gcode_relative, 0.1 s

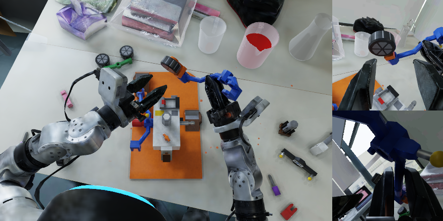R 354 -98 220, 79 48 39, 61 -49 -62, 10. L 322 17 226, 78 -61 -11, -57 -78 28, 39. Camera 83 -44 682, 37 6 -93, 16 -99 0

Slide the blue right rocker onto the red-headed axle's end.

T1 G91 G1 X-0.7 Y-2.7 Z-6.2 A-9.2 B-4.8 C1.8 S0.0
T2 G91 G1 X-6.5 Y8.0 Z-11.4 A1.4 B-0.9 C-4.7 S40.5
